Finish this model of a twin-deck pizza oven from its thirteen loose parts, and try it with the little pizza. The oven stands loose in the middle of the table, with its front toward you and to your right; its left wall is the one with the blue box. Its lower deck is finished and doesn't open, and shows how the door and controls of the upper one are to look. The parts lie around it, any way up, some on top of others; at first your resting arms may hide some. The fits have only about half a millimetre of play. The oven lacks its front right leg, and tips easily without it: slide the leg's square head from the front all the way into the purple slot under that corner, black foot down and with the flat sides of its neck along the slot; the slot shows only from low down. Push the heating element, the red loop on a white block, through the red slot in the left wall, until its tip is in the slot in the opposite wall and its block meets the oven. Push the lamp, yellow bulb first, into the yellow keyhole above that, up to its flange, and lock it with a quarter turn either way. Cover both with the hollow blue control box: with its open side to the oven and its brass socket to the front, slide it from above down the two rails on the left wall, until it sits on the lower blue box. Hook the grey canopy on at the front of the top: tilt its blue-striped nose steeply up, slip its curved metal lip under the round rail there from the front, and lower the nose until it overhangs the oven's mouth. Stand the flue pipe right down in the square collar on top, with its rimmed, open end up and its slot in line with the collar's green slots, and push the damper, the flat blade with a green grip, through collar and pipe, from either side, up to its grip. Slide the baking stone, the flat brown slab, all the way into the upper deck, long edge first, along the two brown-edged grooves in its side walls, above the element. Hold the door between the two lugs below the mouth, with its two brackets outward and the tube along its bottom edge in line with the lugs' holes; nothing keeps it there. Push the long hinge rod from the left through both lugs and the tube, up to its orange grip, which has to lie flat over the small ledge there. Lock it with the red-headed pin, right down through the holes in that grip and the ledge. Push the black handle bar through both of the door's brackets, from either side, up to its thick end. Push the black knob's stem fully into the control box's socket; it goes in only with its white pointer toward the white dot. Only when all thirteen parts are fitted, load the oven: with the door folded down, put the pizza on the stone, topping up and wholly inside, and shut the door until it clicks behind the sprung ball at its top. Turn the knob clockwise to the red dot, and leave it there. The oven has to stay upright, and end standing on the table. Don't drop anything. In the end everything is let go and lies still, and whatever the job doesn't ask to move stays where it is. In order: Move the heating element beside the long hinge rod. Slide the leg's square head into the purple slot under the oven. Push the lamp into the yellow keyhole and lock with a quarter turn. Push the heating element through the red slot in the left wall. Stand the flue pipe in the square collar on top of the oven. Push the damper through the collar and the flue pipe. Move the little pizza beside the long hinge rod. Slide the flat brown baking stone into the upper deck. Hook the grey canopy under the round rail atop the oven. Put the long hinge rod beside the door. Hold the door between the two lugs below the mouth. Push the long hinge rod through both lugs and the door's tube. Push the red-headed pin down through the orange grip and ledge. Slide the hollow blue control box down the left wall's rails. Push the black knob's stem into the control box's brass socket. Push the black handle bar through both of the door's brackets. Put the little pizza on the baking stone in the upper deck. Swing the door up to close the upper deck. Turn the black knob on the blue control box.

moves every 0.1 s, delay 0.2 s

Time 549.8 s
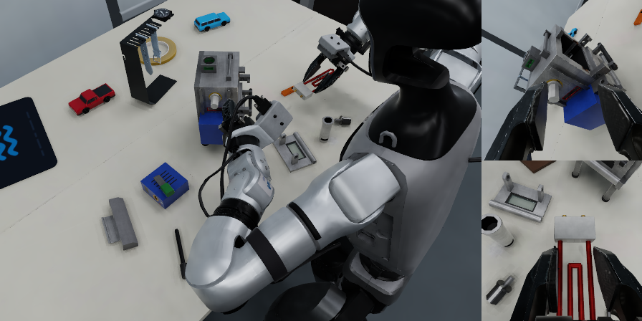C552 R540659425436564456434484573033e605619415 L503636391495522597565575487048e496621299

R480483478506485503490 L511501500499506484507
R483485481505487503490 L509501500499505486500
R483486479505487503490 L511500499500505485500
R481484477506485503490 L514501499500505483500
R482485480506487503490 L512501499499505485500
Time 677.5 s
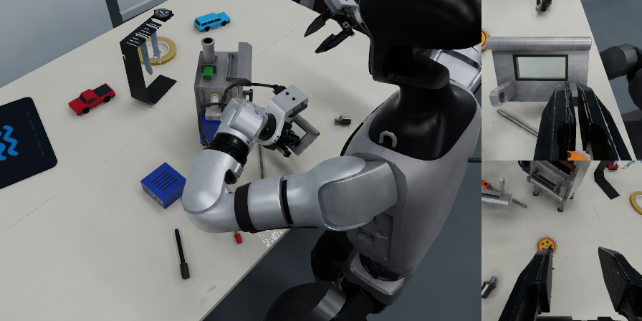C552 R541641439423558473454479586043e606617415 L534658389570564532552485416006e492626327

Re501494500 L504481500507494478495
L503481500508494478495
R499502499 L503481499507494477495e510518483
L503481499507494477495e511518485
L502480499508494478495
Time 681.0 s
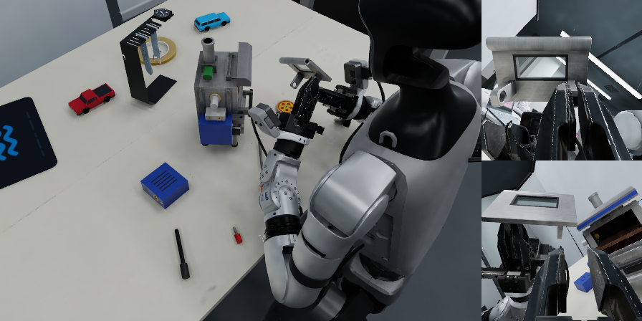C552 R535638400413451494464554576022e613646379 L532620391533431564536447423006e523655311

R499495491497499503500
R500496492498498502500
R500497493
R499498492
R499498492
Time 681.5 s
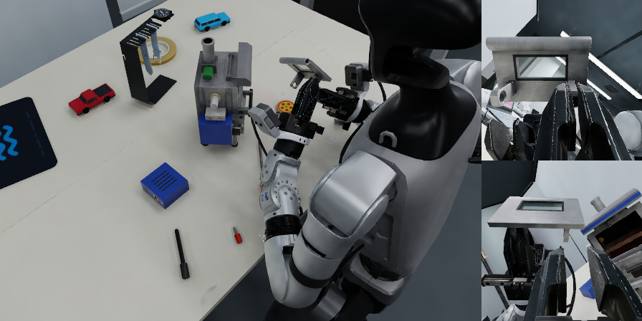C552 R535637399414449497464556575022e613647377 L532620391533430564536447423006e523655311

R499498494
R500499496
R500499497
hold
hold
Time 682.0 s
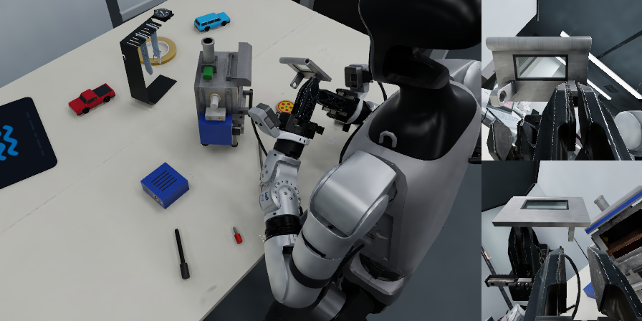C552 R535636397415448496462556573022e613647377 L532620391533430564536447423006e523655311

hold
hold
R493497499
R488494498
R486493498500499500500
R488495498
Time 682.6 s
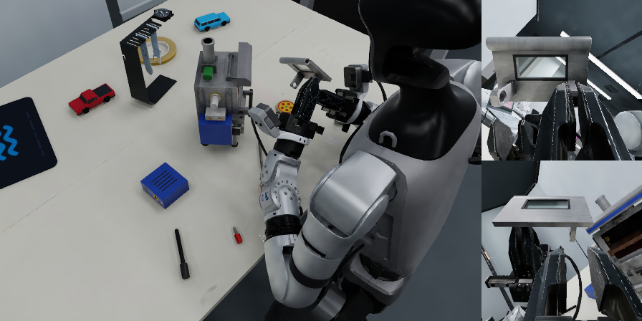C552 R533635397415447496461556573022e612647377 L532620391533430564536447423006e523655311

R488495499
R488494499
R489494499
R491495499
R495497499
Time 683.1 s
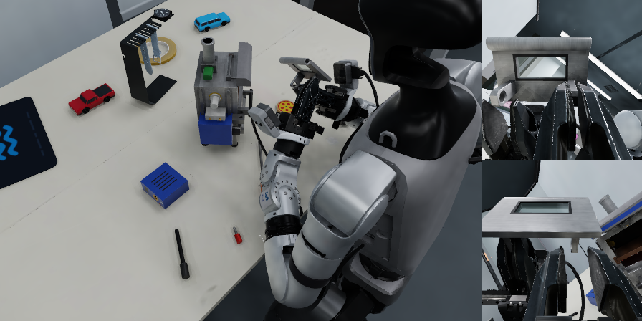C552 R528632396415447495461556573022e610649378 L532620391533430564536447423006e523655311

R498498500
hold
hold
hold
R499499500500500501478
R499499500500500501478
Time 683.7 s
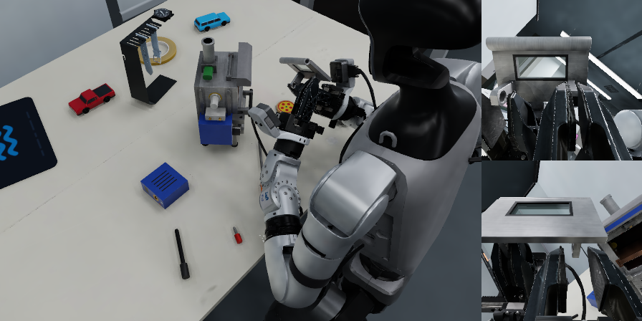C552 R527632396415448495461556573022e609650379 L532620391533430564536447423006e523655311

R500500500500500501492
R500500500500500500495
R500500500500500500494
R500500500500500500494
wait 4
L500500500500500500514
L500500500500500500510
L500500500500500500507
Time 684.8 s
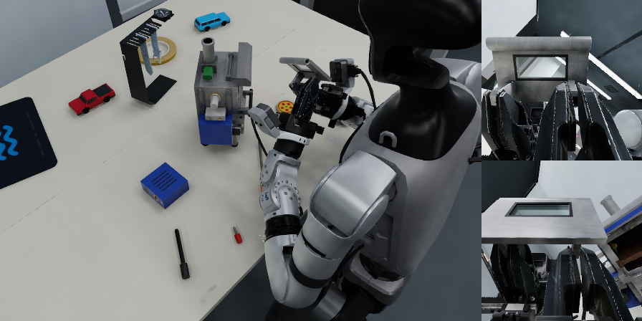C552 R527632396415447495461556573006e608650379 L532620391533430564536447423008e523655311

hold
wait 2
L499502498
L498504496
L496508493
L494511491
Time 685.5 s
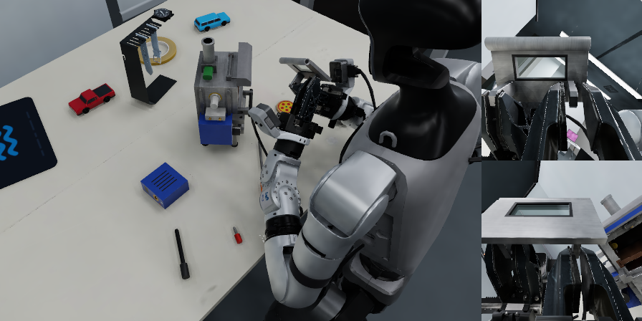C552 R527632396415447495460556573006e608650379 L532620390533430563536447423015e524655310

L491515488
L490516486
R504502509502501498494 L490517489496498503500
R508505518505501496494 L491516492493496507500
R509509524507502492494 L492517493490494511500
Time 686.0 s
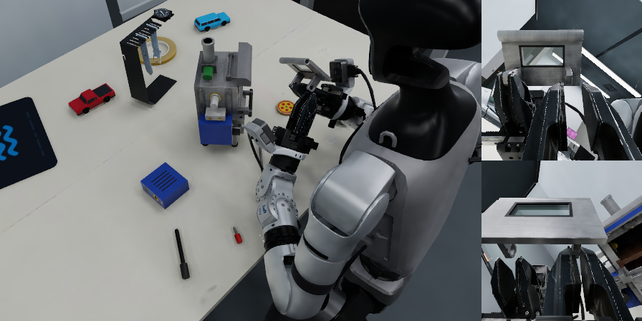C552 R527632397415448494461556574006e609649380 L530625385534431564537447424015e523653305

R507511525509503490494 L493516492489493513500
R503512524511504488494 L492518491488493515500
R500513524512504487494 L491519491488492516500
R497515521514505485494 L491521491488492517500
R496516519514505484494 L491520491487492517500
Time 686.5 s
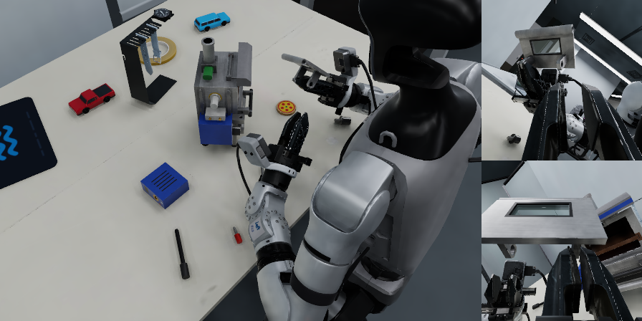C552 R529637406407463491472549583006e612645387 L527634381538451578553442438015e521648297

R495515518514505485494 L490521491487492517507
R494514517514505485494 L490520490487492518507
R493513516515506485494 L490521490487492518507
R493513515515506485494 L490521490487492518500
R492510514515505485494 L489521491487492518505
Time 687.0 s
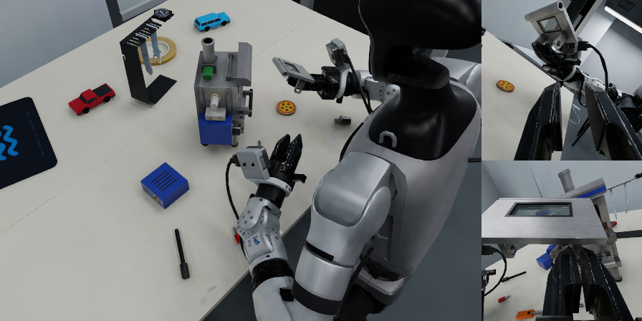C552 R526645413401489491488535593006e612642394 L524643377538479590572446457023e521641288

R491509513515505485494 L489521490487492518500
R490509511515504485494 L489521490487492518506
R490509511515504485494 L489521490487492518500
R490507511515505485494 L488521490487492518505
R489506511515505485494 L488521489486492518500
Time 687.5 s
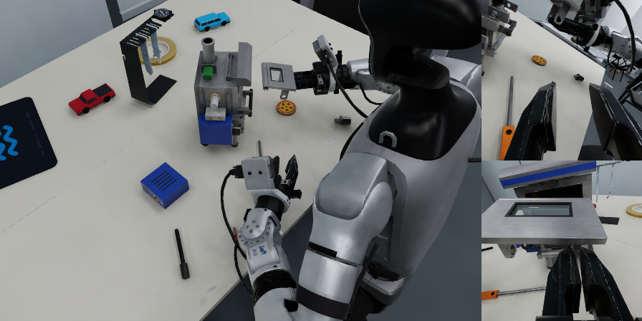C552 R522650417401513497499514599006e610638401 L521653372529507595588458476032e521634283

R490502509513505487494 L488522489486492518500
R491500508511505489494 L489523488486492518500e505492494
R494497506508504492494 L489522489486493517500
R495494505506503494494 L490520490487494516500
R497493504504502496494 L492516491489495513500
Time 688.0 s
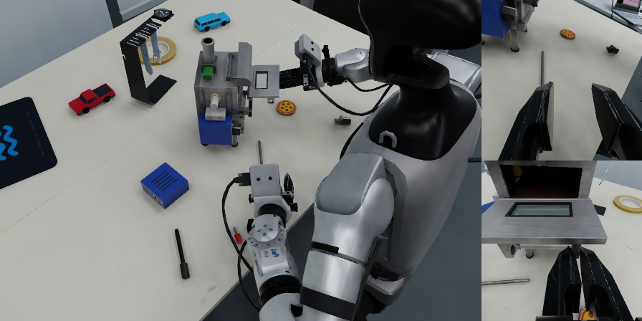C552 R517651420405531506505495600006e606635407 L517662368514531594597478493034e522630280

R497496503503501498494 L493514492491496510500
R498499503 L495513492492497508500
R498499504 L495512493493497507500
R498498505 L496510493494498507500
R498498506501502502494 L496510493493498507500
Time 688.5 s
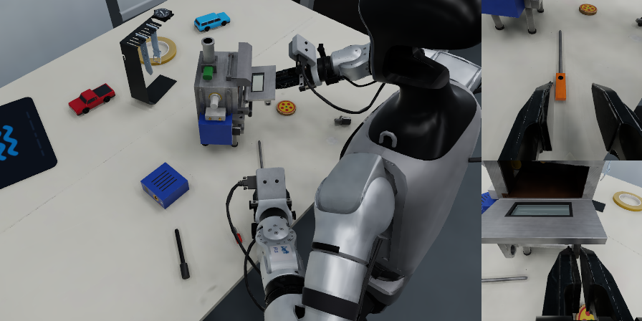C552 R517652419407536507504493600006e604634409 L515667366503543590600492501034e523629279

R497497506501502502494 L497508494495498505500
R497497506502502502494 L498506495496499503500
R497498506502502502494 L498504497498499502500
R498496507502502502494 L499504497
R498495507502502502494 L499503497
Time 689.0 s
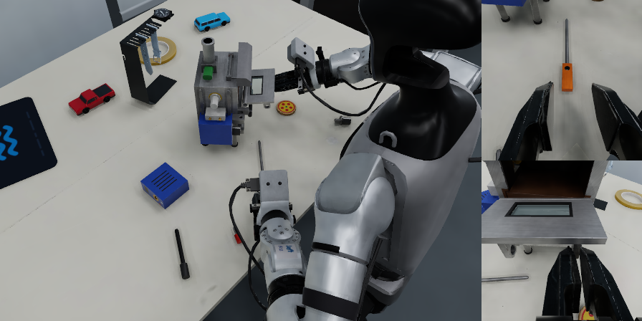C552 R516653418407536507505493600006e604635408 L514669365498548588600497503034e523629279

R499494506 L499503497
R499494507 L499502498
R499494506 L499501499
R499494506
R499496504
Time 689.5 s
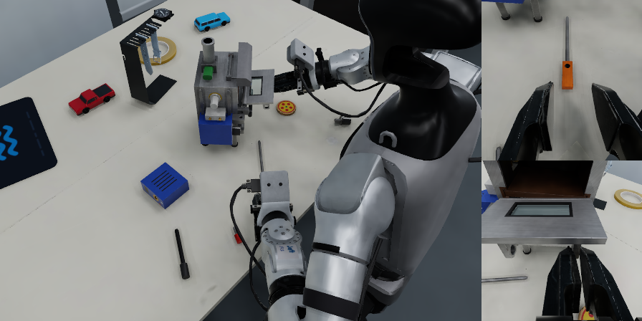C552 R516653419407535508506492600006e604635408 L514669364498548588600498504034e523629279

R500498503
hold
hold
hold
hold
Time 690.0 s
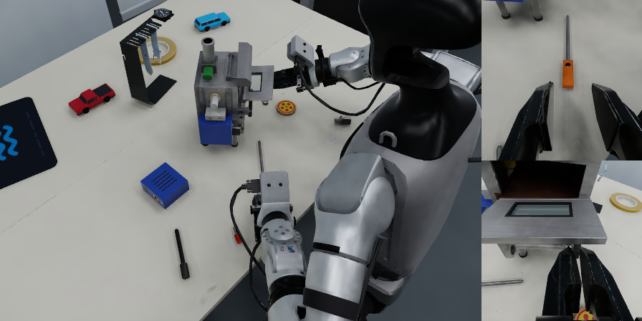C552 R516652420406534509507491599006e604635408 L514669364498549587600498504034e523630280

L499505506
L498510511500501500500
L498515514
L499518514
L500516513
L501515511
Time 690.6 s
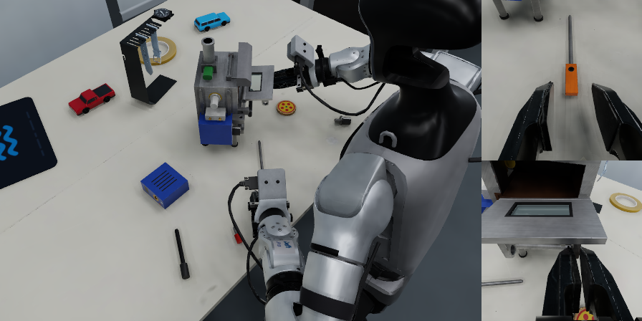C552 R516652420406534509507491599006e604635408 L513673369497548588600499504034e522635282

L501511508
L501508507
L501504504
L501502503
L500500502500501499491
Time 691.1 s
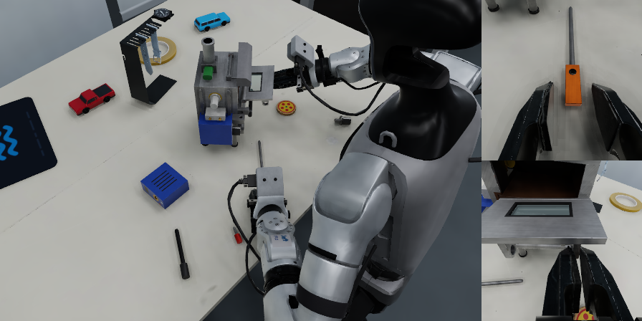C552 R516652420406534509507491599006e604635408 L513677372498549587600498504034e522640286

L500500503500501499491
L500500502500500499495
L500499502
hold
hold
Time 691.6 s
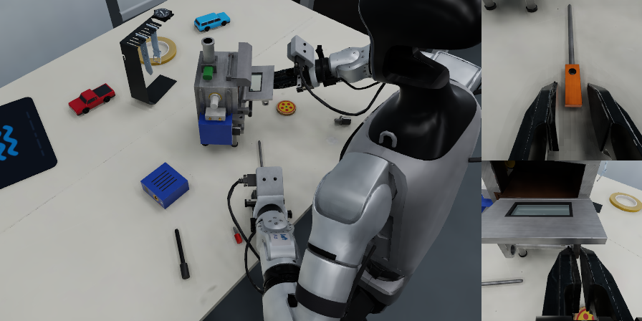C552 R516652420406534509507491599006e604635408 L513678372498550587600498503026e522640287

L501499501501500499474
L501499501501500500474
L500499501501500500487
L500500500500500500487
L500500500500500500487
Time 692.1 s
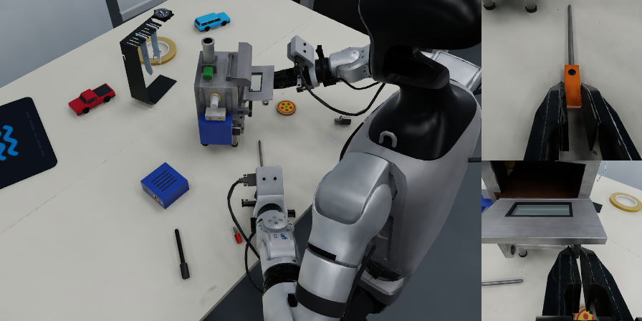C552 R516652420406534509507491599006e604635408 L513678373499550587600497503014e522640287

L500497500
L500494500
L500485500
L499478500
L500483500
L501492500
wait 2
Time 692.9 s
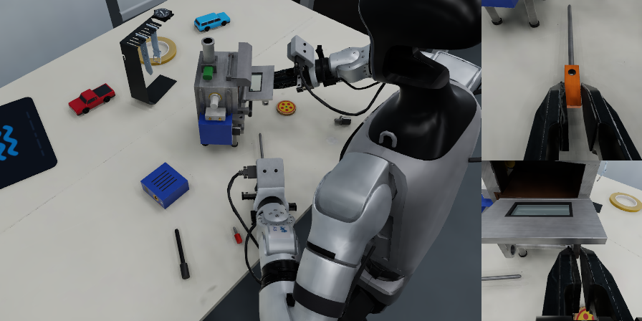C552 R516652420406534509507491599006e604635408 L513672373499549587600497503014e520638286

hold
hold
hold
hold
hold
L498488493500501500490
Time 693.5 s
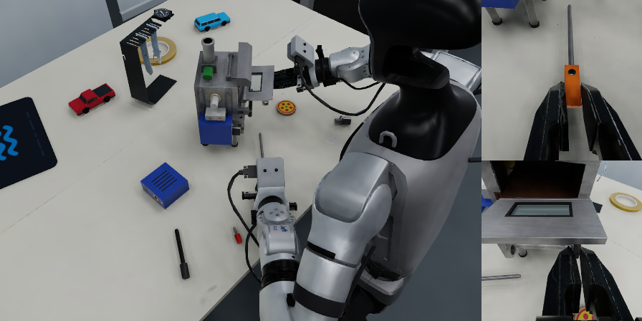C552 R516652420406534509507491599006e604635408 L513672373499550587600497503014e520636285

L497476486500502500490
L493469480501503500490
L490468480502504500490
L485468482503503501490
L482468485504503502490
L480470490505502502490e499465494
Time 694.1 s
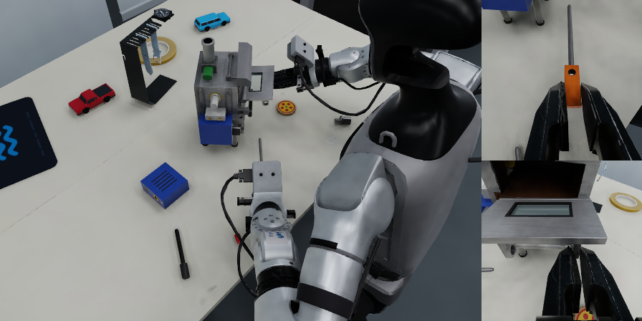C552 R516652420406534509507491599006e604635408 L511663362503553585600496499014e519623279

L478472494504503503490e499472497
L475475502503502503490
L473476508503501503490
L478483510
L483491508
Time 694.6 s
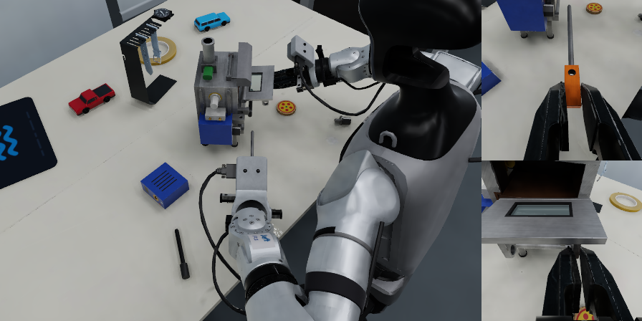C552 R516652420406534509507491599006e604635408 L505652360507550586600498493014e518611277

L488495506
L491498506
L492500506
L493501505e490492508
L493501504e491491507
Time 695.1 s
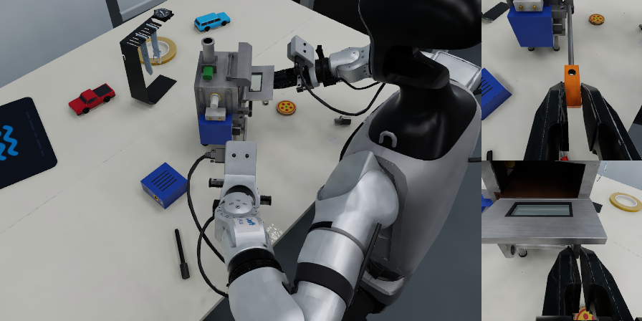C552 R516652420406534509507491599006e604635408 L502649364508549587600498492014e514609280

L493499505
L492498504
L493499502
L493499500
L493499500
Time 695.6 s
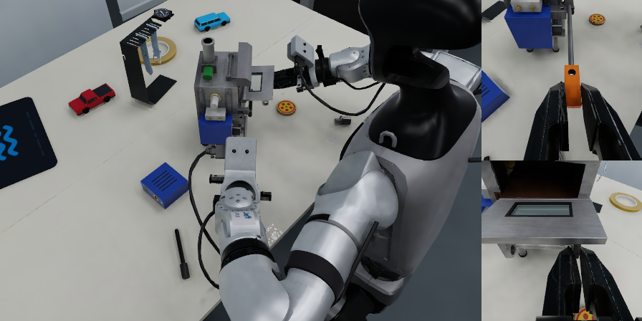C552 R516652420406534509507491599006e604635408 L502650365508550586600497493014e511607282

L492498501
L492498501
L494498501
L497499500
L498499500
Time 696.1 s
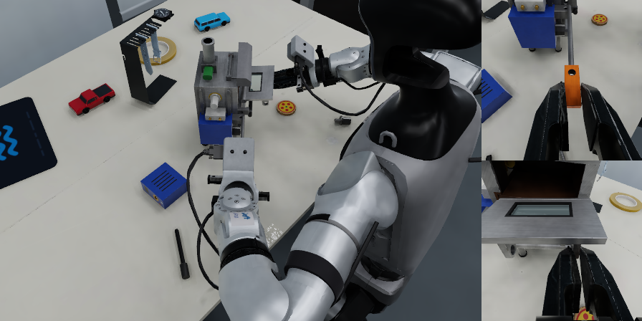C552 R516652420406534509507491599006e604635408 L501650365506550586600498494014e510607282

hold
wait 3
R499502498
R499504496499500501494 L500500500
R499504496
R499505498 L500500501
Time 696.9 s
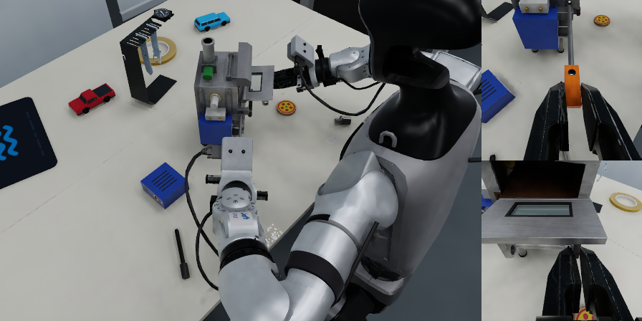C552 R516653420406534509507492599006e604635408 L500649365506550587600498494014e510607282

R498505499 L499501501500501500490
R498505498
R498504497
R498502496
R498502496
